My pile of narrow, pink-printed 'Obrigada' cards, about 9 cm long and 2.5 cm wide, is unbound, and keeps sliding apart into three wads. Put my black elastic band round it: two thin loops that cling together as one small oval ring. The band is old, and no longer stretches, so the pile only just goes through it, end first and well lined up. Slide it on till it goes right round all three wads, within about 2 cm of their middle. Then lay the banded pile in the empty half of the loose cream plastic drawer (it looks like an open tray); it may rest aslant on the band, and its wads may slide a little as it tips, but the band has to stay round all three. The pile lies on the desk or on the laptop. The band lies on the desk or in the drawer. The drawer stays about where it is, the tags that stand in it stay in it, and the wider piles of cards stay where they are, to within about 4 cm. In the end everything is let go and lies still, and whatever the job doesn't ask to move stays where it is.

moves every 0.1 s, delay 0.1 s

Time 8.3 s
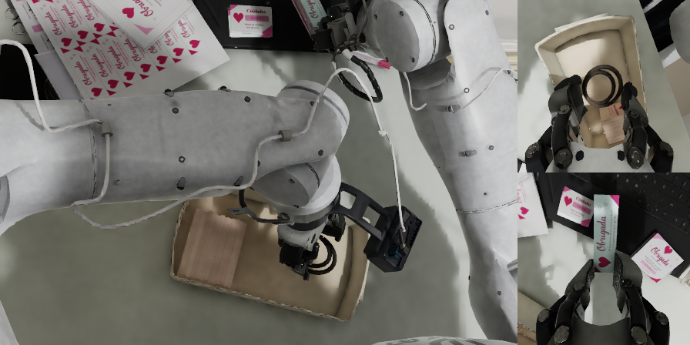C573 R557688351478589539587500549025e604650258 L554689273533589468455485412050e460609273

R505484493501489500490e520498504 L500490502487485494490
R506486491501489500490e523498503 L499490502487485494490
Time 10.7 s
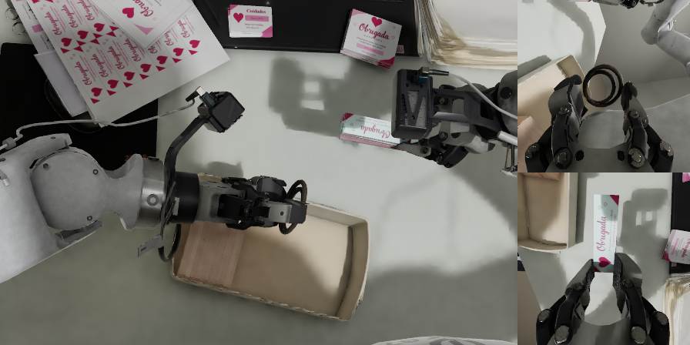C573 R578673306455589502504500600025e662629251 L543670285599513503513405471050e431616241

R510497480500489500490e520472496 L501498503486486494490
R512496481501489498490 L503499502486486494490
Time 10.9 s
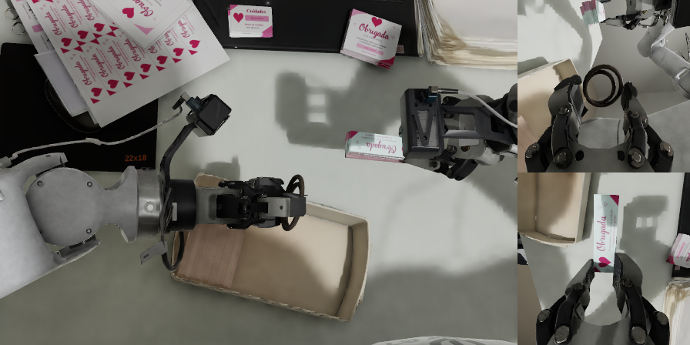C573 R580672302454589498496500600025e666624250 L543669287599509512511402482050e430617238

R505496483501489499490 L506500501487486494490
R500497484500489500490 L508500500487486494490
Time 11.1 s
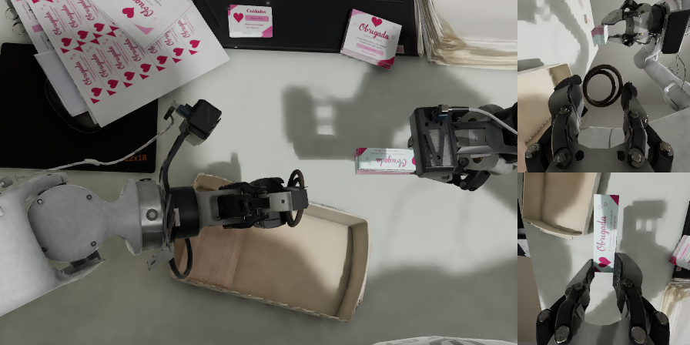C573 R581671299455589496490500599025e668622249 L544669287598507520509401489050e430617237

R492499488500489500490e500490510 L510501500486487494490
R487500492500490500490e497490515 L510501499487489494490
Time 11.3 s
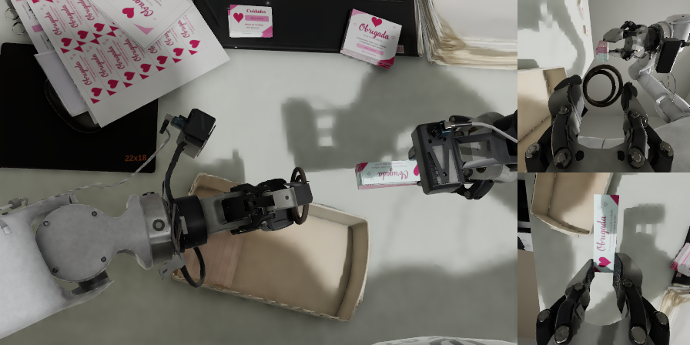C573 R580671295455589491480500598025e668620250 L546669289595504532504400502050e431619235

R490499497500493499490 L508500498492493496490
R491499499500496500490 L507501499495495497490e503509493
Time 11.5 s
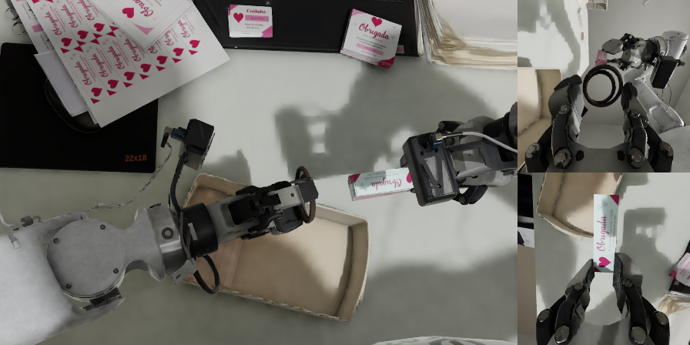C573 R578671294456589489475500597025e667619253 L547669288593503537501400508050e431621234

R492500499 L508501501496496498490e504509495
R492501499500498500490e498492509 L508500501496496498490
